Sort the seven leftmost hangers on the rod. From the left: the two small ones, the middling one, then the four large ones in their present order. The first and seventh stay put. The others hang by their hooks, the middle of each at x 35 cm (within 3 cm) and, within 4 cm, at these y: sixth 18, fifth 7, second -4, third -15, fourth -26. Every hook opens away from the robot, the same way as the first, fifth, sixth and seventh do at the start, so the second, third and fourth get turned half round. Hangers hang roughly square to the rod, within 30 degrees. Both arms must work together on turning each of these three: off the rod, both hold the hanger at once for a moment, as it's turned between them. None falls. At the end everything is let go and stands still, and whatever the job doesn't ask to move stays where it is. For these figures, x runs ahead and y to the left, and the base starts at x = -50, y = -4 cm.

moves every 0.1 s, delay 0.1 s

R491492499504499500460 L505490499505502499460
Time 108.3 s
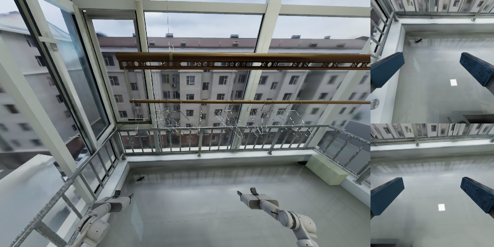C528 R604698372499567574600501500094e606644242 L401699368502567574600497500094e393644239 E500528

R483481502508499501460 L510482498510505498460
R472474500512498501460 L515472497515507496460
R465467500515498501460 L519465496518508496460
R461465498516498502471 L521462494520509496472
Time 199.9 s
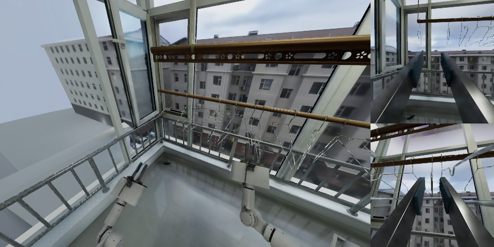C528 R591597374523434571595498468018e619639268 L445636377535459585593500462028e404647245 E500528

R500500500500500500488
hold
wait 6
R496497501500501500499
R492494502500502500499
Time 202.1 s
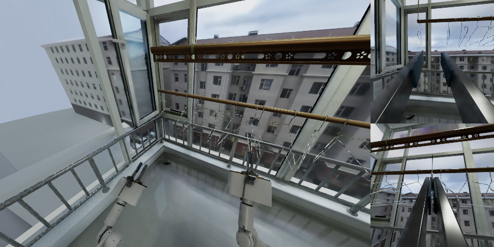C528 R581595353525434571594497465002e613644253 L445636377535459585593500462028e404647245 E500528

R487537456
R489536456
R489537455500499500499
R489536456
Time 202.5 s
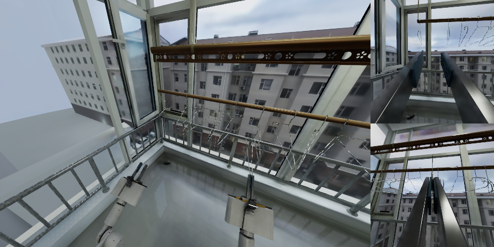C528 R576611334525434571594498465002e609645241 L445636377535459585593500462028e404647245 E500528

R489537454499499500499e484499469
R489536455499498500499e482498471
R490534458
R491531462
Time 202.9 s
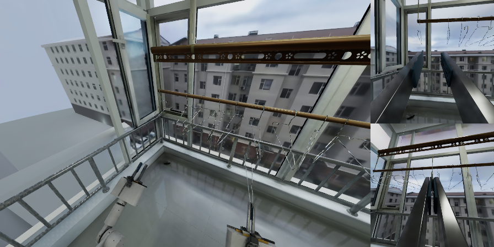C528 R571627315523435572595497468002e603645230 L445636377535459585593500462028e404647245 E500528

R493524470500499500499
R494517478
R497509489
R499501498
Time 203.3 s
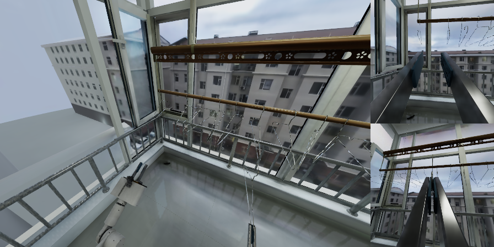C528 R568637303522435573595497469002e597644226 L445636377534459585593500462028e404647245 E500528

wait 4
B502504502
B505508503
B508512504
B509515505
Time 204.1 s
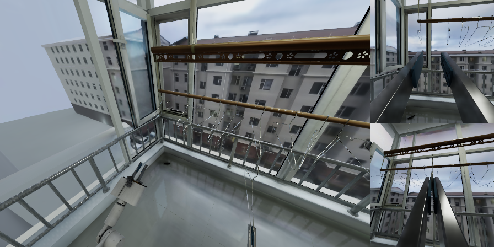C528 R561637301522435572595497468002e589644224 L439636375535459584593500462028e397647243 E500528

B510515506
B510516506
B510516506
B510516506
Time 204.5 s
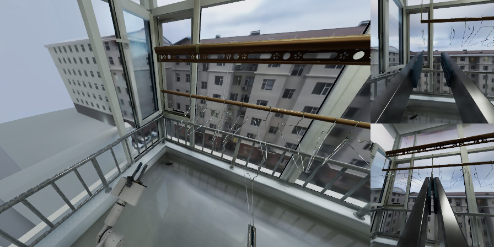C528 R562635301521435573595497469002e590642225 L439634375534459585593500463028e398645243 E500528

B510516506
B509515506
B509515506
B509515506
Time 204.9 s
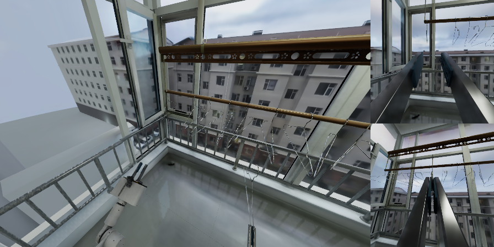C528 R562635302521435573595497469002e591642225 L439634375534459585593500463028e398645243 E500528

B509516505
B510516505
B510516506
B509516506
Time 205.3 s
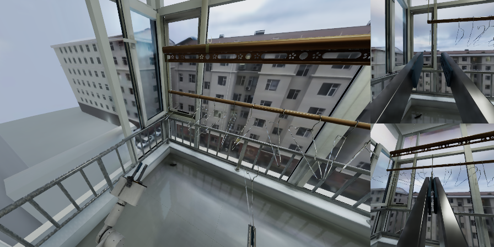C528 R564635301521435573595497469002e592642225 L441634375534459585593500463028e400645243 E500528

B509516506
B509516506
B509516506
B509516506
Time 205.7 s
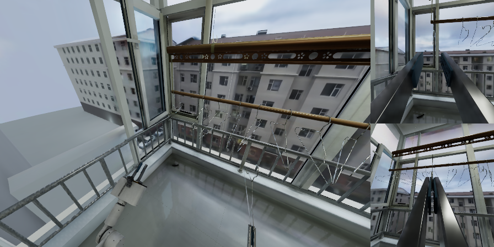C529 R566637299521435573595497469002e595644223 L443636372534459585593500463028e403647240 E500528

B509516506
B509516505
B509516506
B509516506
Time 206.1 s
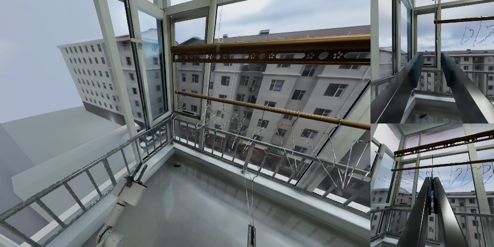C529 R563636301521435573595497469002e591643225 L440635375534459585593500463028e399646243 E500528

B509516506
B509516506
B509516506
B510516506
